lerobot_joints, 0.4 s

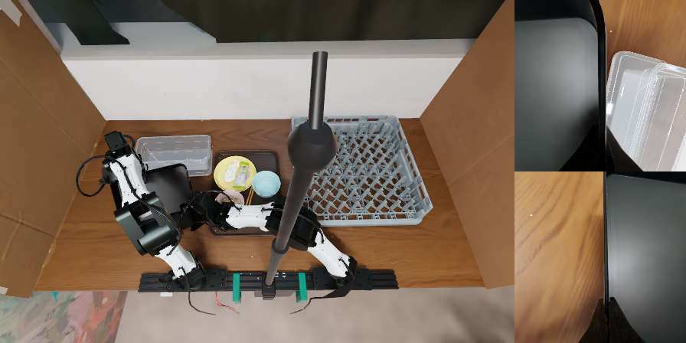R joints 68 131 88 12 -9 -55, 218 331 100, 19 84 -51, 72 23 65, 3. L joints 31 98 82 -51 -3 -75, 341 475 183, 31 28 -91, 89 25 38, 3. Camera -140 43 1006, 51 0 -86, -1 -100 0
{"right_j1.pos": 68.4, "right_j2.pos": 130.8, "right_j3.pos": 87.8, "right_j4.pos": 11.9, "right_j5.pos": -8.7, "right_j6.pos": -55.3, "right_grip.pos": 3, "left_j1.pos": 30.8, "left_j2.pos": 97.9, "left_j3.pos": 82.3, "left_j4.pos": -51.0, "left_j5.pos": -2.9, "left_j6.pos": -75.4, "left_grip.pos": 3}

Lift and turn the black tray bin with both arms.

{"right_j1.pos": 65.2, "right_j2.pos": 128.3, "right_j3.pos": 79.8, "right_j4.pos": 25.7, "right_j5.pos": -8.1, "right_j6.pos": -75.4, "right_grip.pos": 0, "left_j1.pos": 31.3, "left_j2.pos": 79.5, "left_j3.pos": 70.3, "left_j4.pos": -38.6, "left_j5.pos": 1.1, "left_j6.pos": -82.8, "left_grip.pos": 0}
